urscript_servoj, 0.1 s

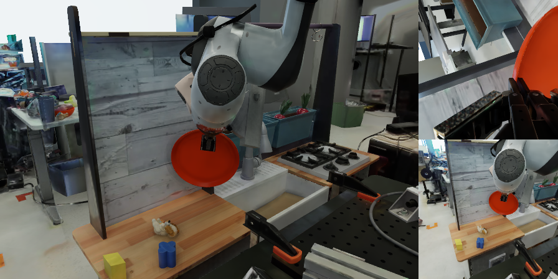R joints 40 35 -28 -123 -117 145 83, 633 20 231, 73 -48 -49, -33 38 -86, 6. Camera 47 459 454, 76 -57 -32, -60 -80 0
servoj([0.6981, 0.6141, -0.4972, -2.1523, -2.0410, 2.5332, 1.4414])
rq_move(237)

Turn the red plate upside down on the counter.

servoj([0.7171, 0.7138, -0.4753, -2.1172, -2.1095, 2.4624, 1.4754])
rq_move(255)
